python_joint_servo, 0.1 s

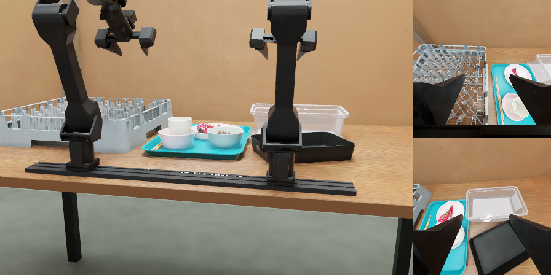R joints 3 74 76 -46 1 5, 361 -230 284, 72 2 -70, -2 -100 -4, 86. L joints 0 69 72 -44 1 -1, 347 241 294, 76 -2 -65, -1 -100 2, 86. Camera -877 -260 319, 95 20 -23, 21 -98 0
right.servo_j([0.054, 1.293, 1.330, -0.811, 0.022, 0.082])
right.gripper.move(0.086)
left.servo_j([-0.001, 1.199, 1.265, -0.774, 0.020, -0.013])
left.gripper.move(0.086)

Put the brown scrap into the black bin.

right.servo_j([0.180, 1.498, 1.425, -0.898, 0.026, 0.211])
